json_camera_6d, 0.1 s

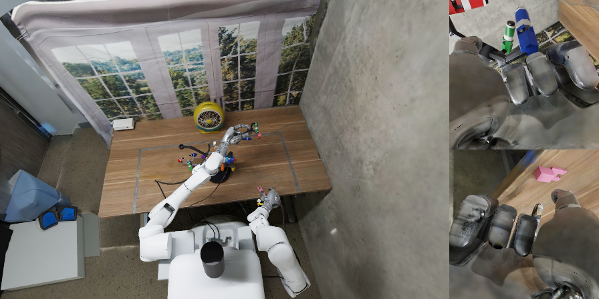R 250 254 1436, -18 -2 98, -96 24 -17, 22, tips -35 -149 237, -34 -179 237, -11 -149 138, 8 -150 135, 27 -154 126. L 136 -104 1271, 99 -15 4, -12 -61 78, 26, tips -53 149 232, -52 184 233, -27 152 133, -6 155 129, 17 164 122. Camera 1406, -1 -55 -84
{"right": {"position": [0.250, 0.254, 1.436], "rotation": [0.230, 0.971, 0.067, -0.956, 0.239, -0.171], "gripper": 0.022, "thumb": [-0.035, -0.149, 0.237], "index": [-0.034, -0.179, 0.237], "middle": [-0.011, -0.149, 0.138], "ring": [0.008, -0.150, 0.135], "little": [0.027, -0.154, 0.126]}, "left": {"position": [0.136, -0.104, 1.271], "rotation": [0.093, 0.776, 0.624, -0.124, -0.613, 0.780], "gripper": 0.026, "thumb": [-0.053, 0.149, 0.232], "index": [-0.052, 0.184, 0.233], "middle": [-0.027, 0.152, 0.133], "ring": [-0.006, 0.155, 0.129], "little": [0.017, 0.164, 0.122]}}

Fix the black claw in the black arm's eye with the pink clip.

{"right": {"position": [0.250, 0.261, 1.440], "rotation": [0.232, 0.971, 0.064, -0.956, 0.240, -0.168], "gripper": 0.024, "thumb": [-0.035, -0.150, 0.237], "index": [-0.034, -0.178, 0.237], "middle": [-0.011, -0.149, 0.138], "ring": [0.008, -0.150, 0.135], "little": [0.027, -0.154, 0.126]}, "left": {"position": [0.137, -0.104, 1.271], "rotation": [0.094, 0.775, 0.625, -0.122, -0.614, 0.780], "gripper": 0.000, "thumb": [-0.053, 0.149, 0.232], "index": [-0.052, 0.184, 0.232], "middle": [-0.027, 0.152, 0.133], "ring": [-0.006, 0.155, 0.129], "little": [0.017, 0.164, 0.122]}}
